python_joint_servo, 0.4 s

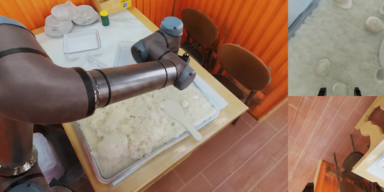R joints 46 -126 109 -95 -71 -42, 377 -365 428, 48 -1 -88, -3 100 -3, 88. L joints 66 -62 89 -118 -91 -119, 645 160 96, 0 -1 -100, -99 -10 0, 45. Camera 128 13 795, 48 24 -84, 44 -90 0
right.servo_j([0.801, -2.196, 1.908, -1.655, -1.242, -0.735])
right.gripper.move(0.088)
left.servo_j([1.150, -1.080, 1.560, -2.055, -1.583, -2.084])
left.gripper.move(0.045)

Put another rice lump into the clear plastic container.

left.servo_j([1.147, -1.052, 1.584, -2.103, -1.583, -2.086])
